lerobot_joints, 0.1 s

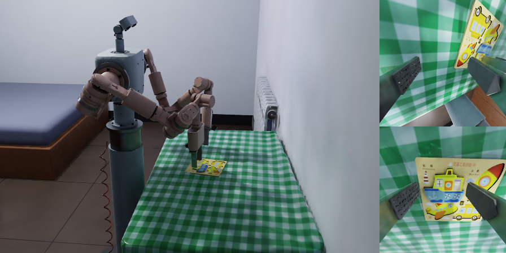R joints -34 102 29 -68 42 104 -105, 372 -34 44, 3 0 -100, 19 98 0, 81. L joints -110 -107 109 -108 -18 122 -34, 403 168 63, -1 -43 -90, 0 -90 43, 82. Camera 518 -1776 869, -10 93 -34, 99 10 0
{"right_j1.pos": -34.3, "right_j2.pos": 101.8, "right_j3.pos": 28.7, "right_j4.pos": -68.1, "right_j5.pos": 41.8, "right_j6.pos": 104.1, "right_j7.pos": -104.8, "right_grip.pos": 99, "left_j1.pos": -110.4, "left_j2.pos": -107.0, "left_j3.pos": 109.3, "left_j4.pos": -108.5, "left_j5.pos": -17.7, "left_j6.pos": 122.3, "left_j7.pos": -34.2, "left_grip.pos": 100}

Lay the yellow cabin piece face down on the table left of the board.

{"right_j1.pos": -35.9, "right_j2.pos": 104.0, "right_j3.pos": 30.7, "right_j4.pos": -65.5, "right_j5.pos": 38.9, "right_j6.pos": 104.2, "right_j7.pos": -105.7, "right_grip.pos": 100, "left_j1.pos": -110.4, "left_j2.pos": -107.0, "left_j3.pos": 109.3, "left_j4.pos": -108.5, "left_j5.pos": -17.7, "left_j6.pos": 122.3, "left_j7.pos": -34.2, "left_grip.pos": 100}
